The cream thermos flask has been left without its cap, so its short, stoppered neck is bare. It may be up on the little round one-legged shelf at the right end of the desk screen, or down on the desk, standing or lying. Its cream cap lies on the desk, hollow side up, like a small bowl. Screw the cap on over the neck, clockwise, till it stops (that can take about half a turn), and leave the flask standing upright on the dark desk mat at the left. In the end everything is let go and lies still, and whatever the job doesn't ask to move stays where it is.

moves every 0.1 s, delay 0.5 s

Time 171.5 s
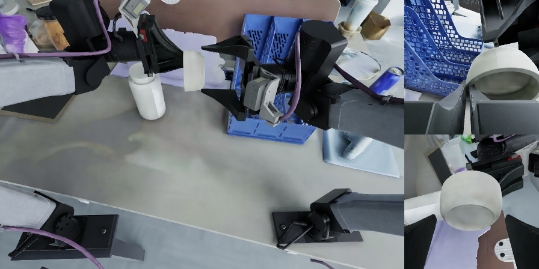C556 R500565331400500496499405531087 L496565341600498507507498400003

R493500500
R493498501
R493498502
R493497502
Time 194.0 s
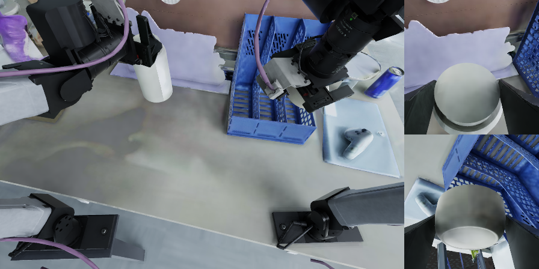C556 R559577330494598521458478588083 L467567365541507591591500459075

L529522469497512502490
L525521471498510502490
L525521470498510502490
L527522469498511501490
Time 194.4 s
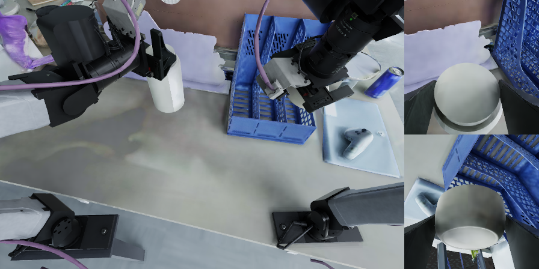C556 R559577330494598521458478588083 L477569356552508585585500448075

L523523473498509502490
L523525472498509502490
L524528471498510502490
L521528474498509502490
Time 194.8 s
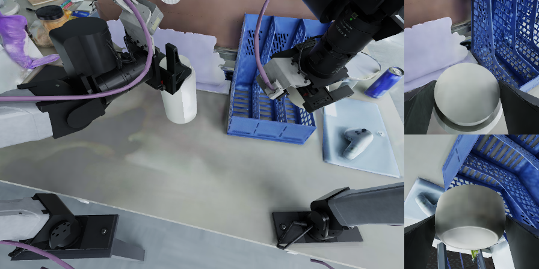C556 R559577330494598521458478588083 L487571347562509578578500438075

L522532474497509503490
L525535472497510504490
L522537476496509504490
L521541476496508505490
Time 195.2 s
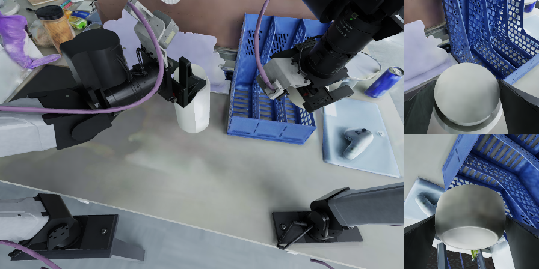C556 R559577330494598521458478588083 L497571338572506569570500428075

L520541477496508505490
L520539476497508505490
L513537483496506506490
L510536486497505506490
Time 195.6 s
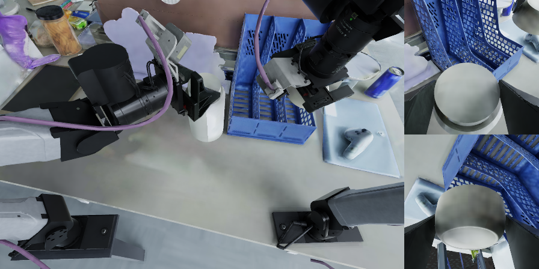C556 R559577330494598521458478588083 L505571329579502561561500421075

L509534487497504505490
L510534485497505505490
L508535487497504506490
L506534489497504506490
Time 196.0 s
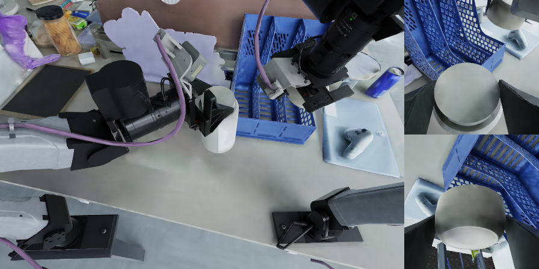C556 R559577330494598521458478588083 L512574322584501554554500416075

L505533490497503506490
L505533489497503506490
L506533489497504505490
L504533490497503506490
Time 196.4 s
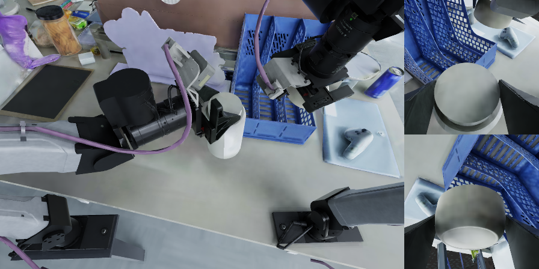C556 R559577330494598521458478588083 L516576319586500550550500414075

L502533493497502506490
L500532493497502506490
L499531495497501506490
L499531495497501506490
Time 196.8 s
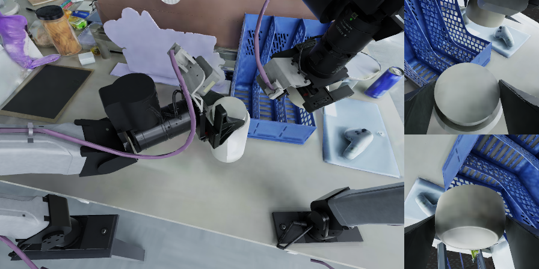C556 R559577330494598521458478588083 L518576317588499548548500412075

L499530495497501506490
L499530495497501506490
L499530496497501506490
L499530496497501506490
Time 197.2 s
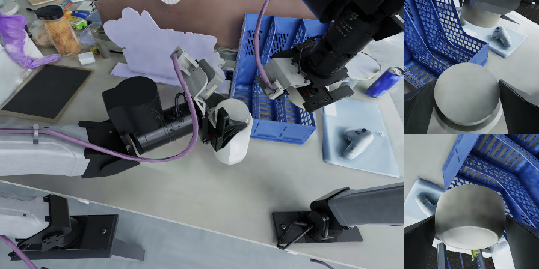C556 R559577330494598521458478588083 L519577316588499547547500412075

L499530496497501506490
L499530496497501506490
L499530496497501506490
L499526496497501506490
L499515497498501504490
L499504498
L499502498
L499502498
L499502498
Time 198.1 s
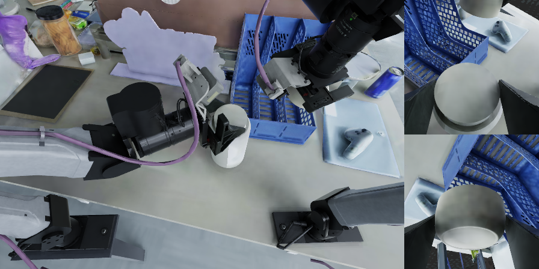C556 R559577330494598521458478588083 L519582315588503546547500411075

L500502498
L499502498
L499502499
L499502499
L499502499
L499502499
L499501499
L500505499
L501507499499501501490
L502509500499501502490
L503510500
L502511501499500502490
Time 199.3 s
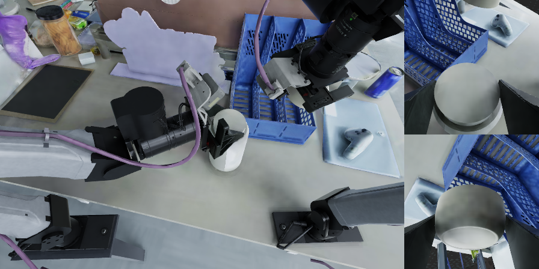C556 R559577330494598521458478588083 L519584315589505546546500411075

L502511501499500502490
L502510501499500502490
L503509501499500502490
L502507501
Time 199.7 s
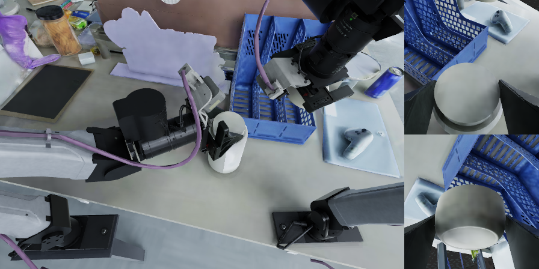C556 R559577330494598521458478588083 L519586315589507546546500411075

L502507501499500502490
L502507501
L502507501
L502506501
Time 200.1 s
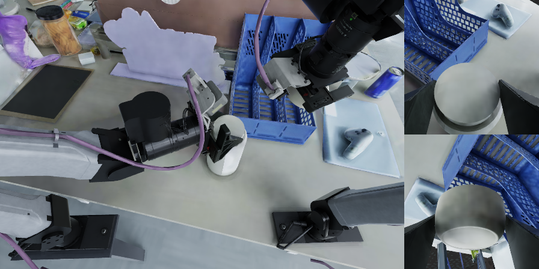C556 R559577330494598521458478588083 L519590315588510546546500411075

L502506501
L502506501
L501506501
L501506501
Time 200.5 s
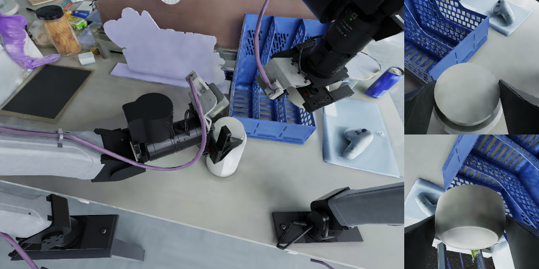C556 R559577330494598521458478588083 L520591315588511546546500411075

L501506501
L501506501
L501506501
L501506501
L501506500
L501505500
L500505500
L500505500
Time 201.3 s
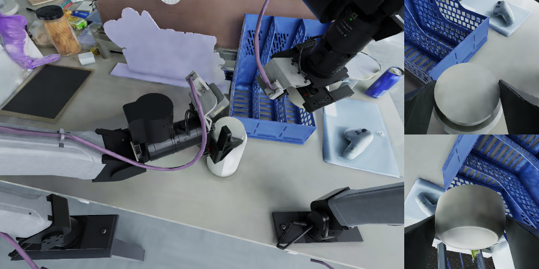C556 R559577330494598521458478588083 L520591315588511546546500411075

L500505500499500502514
L500505500499500502513
L500505500499500502512
L500505500
L500505500
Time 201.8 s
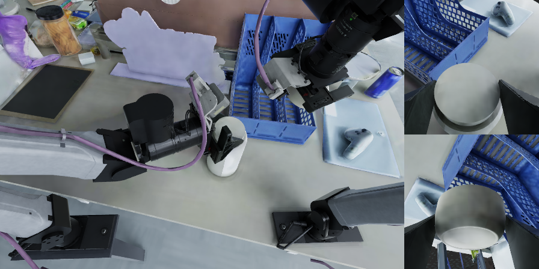C556 R559577330494598521458478588083 L520591315588510546546500411075

L500505500
L501505500
L501504500
L500503500
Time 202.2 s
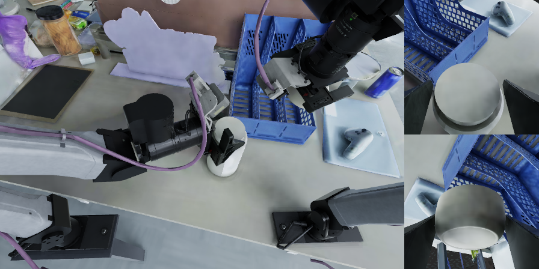C556 R559577330494598521458478588083 L520591315588510546546500411087

L500502500
L500502500
hold
hold
hold
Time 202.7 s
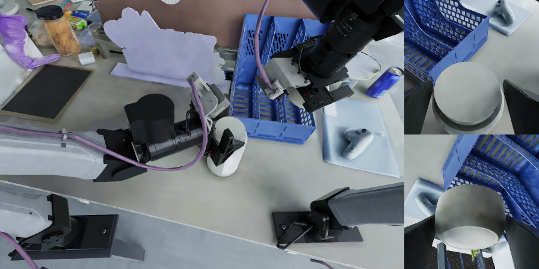C556 R559577330494598521458478588083 L520592315588511546546500411087

hold
hold
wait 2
L493496496
L484493492
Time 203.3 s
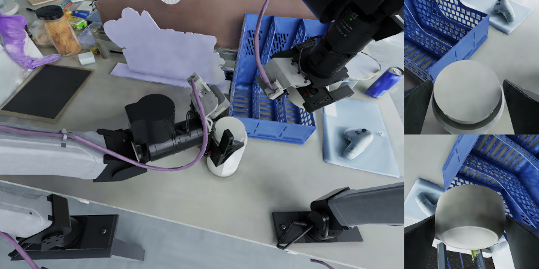C556 R559577330494598521458478588083 L520593315588512545546500411087

L472491486
L463491481
R486501495500492499490 L460509479500498499500
R472502489499484498490 L462522479500496500500
R476502490499486498490 L473523485499496501500
R478503490499486497490 L484529493500493500500
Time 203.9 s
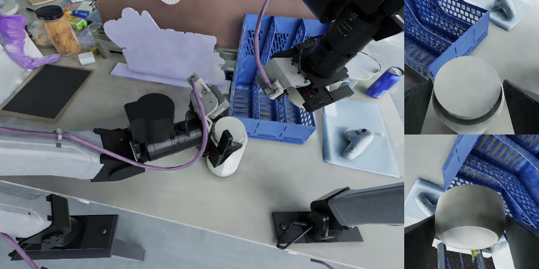C556 R559577330494598521458478588083 L519593315588514545546500411087

R476504489498485497490 L492535498500490499500
R476504489498484497490 L492545498499489502500
R475504489498484496490 L490555500497487505500
R473503488499482497490 L490552501498485503500
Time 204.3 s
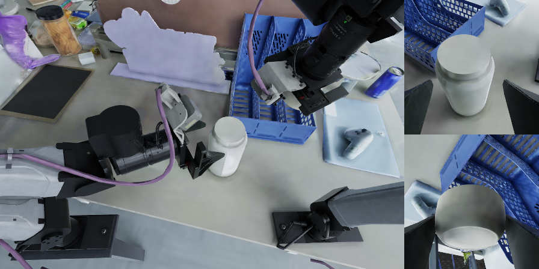C556 R554577329492598521451478584083 L508592307589512545545500411087

R474502490499484497490 L489548502498486503500
R471501489499482497490 L489552504497486505500
R465500487499479497490 L491549506498486503500
R473497492500484499490 L490539505498489504500
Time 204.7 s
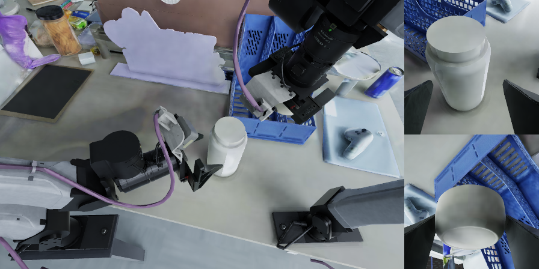C556 R546578325491598518437481575083 L508600304587508549549500413087

R472495492501483500490 L492529509498491505500
R468495489501481500490 L499511513500494500500
R472495490500484500490 L501506511500495499500
R474497491499485500490 L499503508500497500500
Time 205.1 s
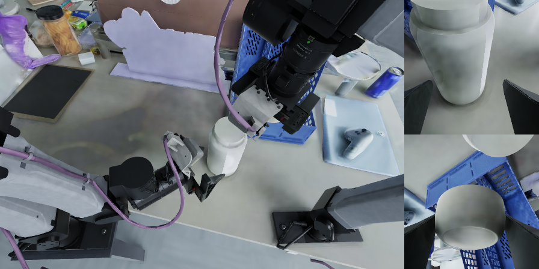C556 R537580321492599513423486562083 L510612304582506557557500418087

R474497492499485500490 L495500507500497499500
R472498490499485500490 L494500506500497499500
R478498492499488500490 L493500506500496500500
R485501495498492499490 L493500506500496500500
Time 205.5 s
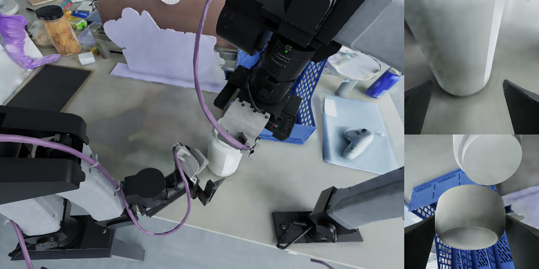C556 R528581317492599510412488547083 L511622305578510561562501421087

R489503497497495499490 L494500506500496500500
R490505497497496498490 L494500506500497500500
R490504497497496499490 L494500506500497500500
R492503497497497499490 L493501506500497500500
